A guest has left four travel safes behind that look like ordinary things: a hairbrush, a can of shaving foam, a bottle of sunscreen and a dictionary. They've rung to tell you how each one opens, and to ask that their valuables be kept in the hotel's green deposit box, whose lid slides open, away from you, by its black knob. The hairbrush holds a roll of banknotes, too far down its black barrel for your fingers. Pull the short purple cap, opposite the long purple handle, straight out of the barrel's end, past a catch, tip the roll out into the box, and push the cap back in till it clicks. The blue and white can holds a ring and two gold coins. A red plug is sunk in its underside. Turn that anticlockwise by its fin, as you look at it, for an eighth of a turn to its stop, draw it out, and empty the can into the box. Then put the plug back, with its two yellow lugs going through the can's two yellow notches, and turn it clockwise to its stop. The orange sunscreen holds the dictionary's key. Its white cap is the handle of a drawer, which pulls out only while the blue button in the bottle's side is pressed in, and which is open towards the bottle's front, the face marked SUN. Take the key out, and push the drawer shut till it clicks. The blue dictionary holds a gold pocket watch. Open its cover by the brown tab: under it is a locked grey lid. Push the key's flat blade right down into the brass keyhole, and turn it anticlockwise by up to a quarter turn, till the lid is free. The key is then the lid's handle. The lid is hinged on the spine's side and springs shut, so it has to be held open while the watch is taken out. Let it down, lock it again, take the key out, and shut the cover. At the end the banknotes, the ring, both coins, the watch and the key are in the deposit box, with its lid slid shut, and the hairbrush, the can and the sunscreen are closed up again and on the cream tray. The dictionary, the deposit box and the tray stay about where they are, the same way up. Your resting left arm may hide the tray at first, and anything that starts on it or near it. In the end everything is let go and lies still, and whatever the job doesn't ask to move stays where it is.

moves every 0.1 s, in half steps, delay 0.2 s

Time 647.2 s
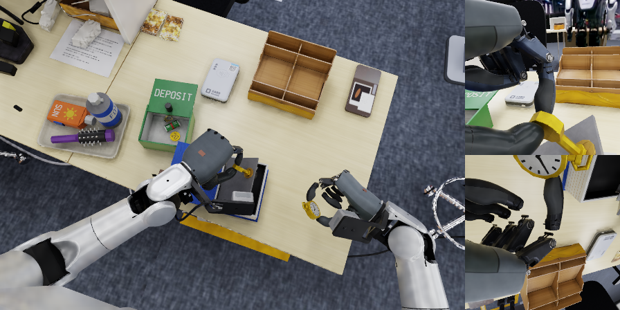C573 R548682273425563477458482589039e589659196 L506681295542589517448539424007e417659242

L537528491516500558499
L535530491514500554499
L525526492512502538499
L517518495508502525499
L510510497504500513499
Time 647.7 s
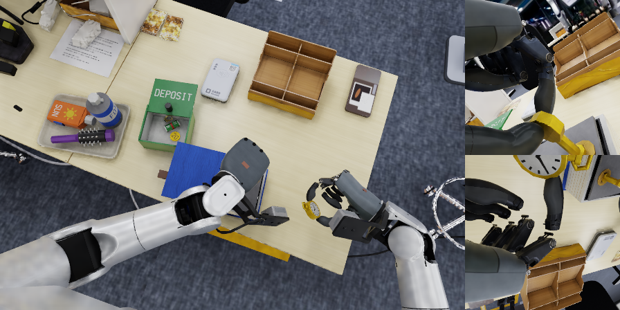C573 R548682273425563477458482589039e589659196 L514689293494595529433518428007e433654248

L506506498502500506499
L501506498
L499506498
L499506498
L499506498
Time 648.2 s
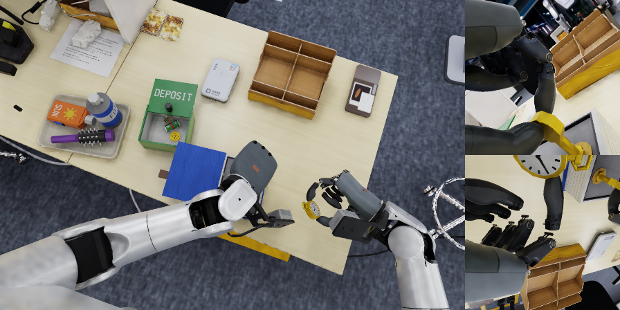C573 R548682273425563477458482589039e589659196 L516690293486594532431514429007e438652249

L499506496
L497506497
L497506497
L499506496
L499506496499512502499
L499506496499522502499
L498506499499542502499
L498506499501558502499
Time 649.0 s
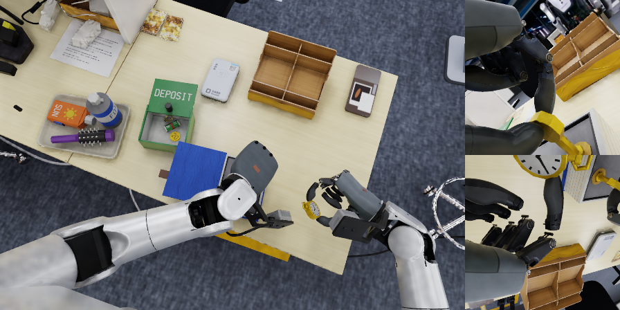C573 R548682273425563477458482589039e589659196 L517690293487594533428514432007e437652251

L492506502501562502499
L492506502501562502499
L492506502501562504499
L493506504501562504499e486460557
L493506504501562504499
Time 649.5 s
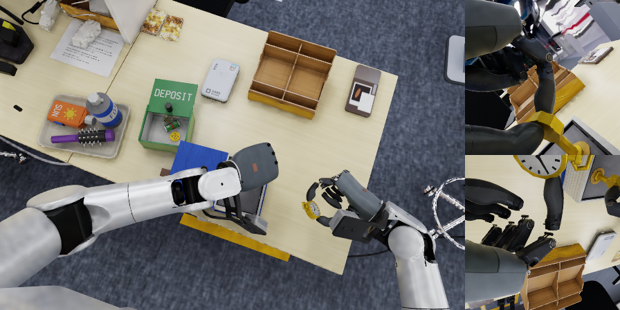C573 R548682273425563477458482589039e589659196 L517690292506593535404515477007e428647263

L493506504501562504499
L495504504501558504499
L495504504503552503498
L495496504503522503498
L497486505501494504498
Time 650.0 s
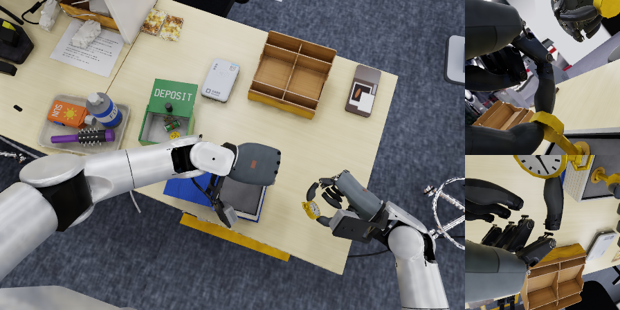C573 R548682273425563477458482589039e589659196 L517690292524593527406515532007e429638274

L497486503501492502498
L497490503
L499496502
L499498502
hold
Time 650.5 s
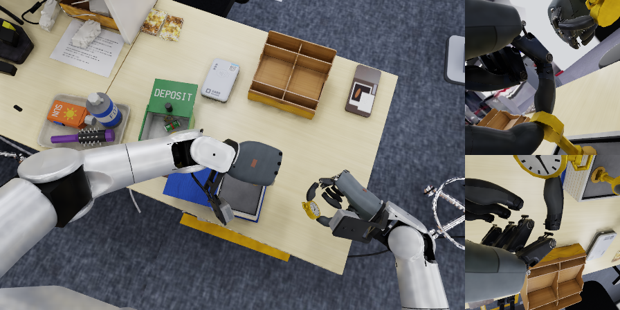C573 R548682273425563477458482589039e589659196 L516688292523593527407513535007e430636275

hold
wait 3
L499490502
L499482502
L492458507498490499498
L486436509495480497498
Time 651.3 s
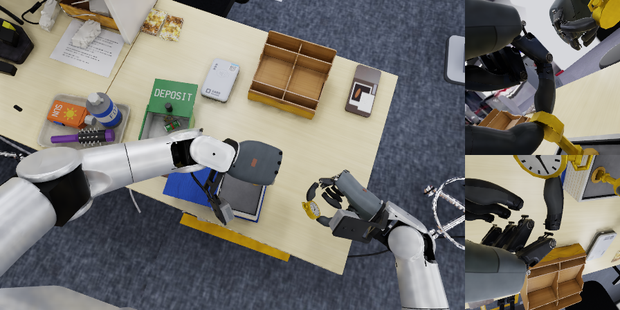C573 R548682273425563477458482589039e589659196 L516687292523593527407513535007e429636276

Re515492500 L443454534485468492498
Re519490500 L404484555476462489498
R506502500 L376510567470456492498
L378510567470456490498
R485496511498504507490 L378510567469456488498
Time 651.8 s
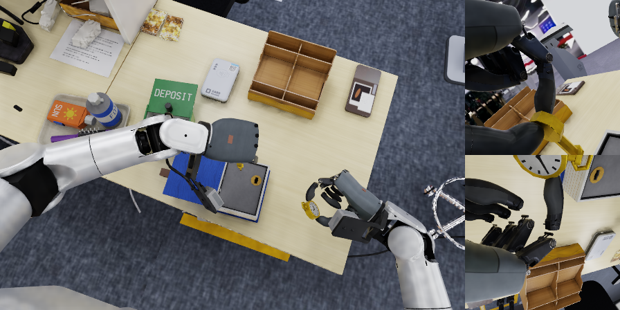C573 R548682273425563477457481589039e591659196 L503677300523595520403521508007e413637277

R467490521494506514490 L378510565471456488498
R438482536490510522490 L378508565472456490498
R420476545487512527490 L379508564470456490498
R408470549487512531490e438512536 L383512563470458490498
R409470551487514533490e434508537 L388516559472460490498
